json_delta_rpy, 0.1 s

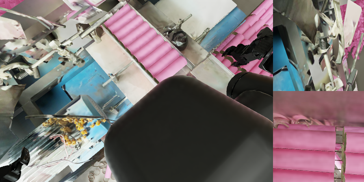R 84 -561 262, 17 -1 -99, -98 -13 -17, 63. L 359 428 454, 75 -33 -57, -38 -92 2, 107. Camera 143 14 1094, 14 -12 -98, -64 -77 0

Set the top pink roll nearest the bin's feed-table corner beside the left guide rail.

{"right": {"position": {"x": 1.6, "y": 0.2, "z": -11.5}, "rotation": {"roll": 0.0, "pitch": 0.1, "yaw": -0.2}, "grip": 0.58}}
